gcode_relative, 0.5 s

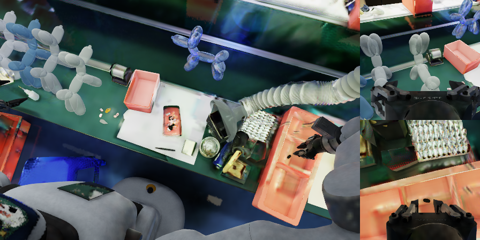R 451 -575 129, 4 9 -99, 94 -35 0, 29. L 296 463 275, 75 -29 -60, -37 -93 -2, 102. Camera 144 -198 966, 31 11 -94, 33 -95 0

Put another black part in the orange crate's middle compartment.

T1 G91 G1 X-10.7 Y64.1 Z27.9 A0.7 B-0.2 C-0.3 S24.2
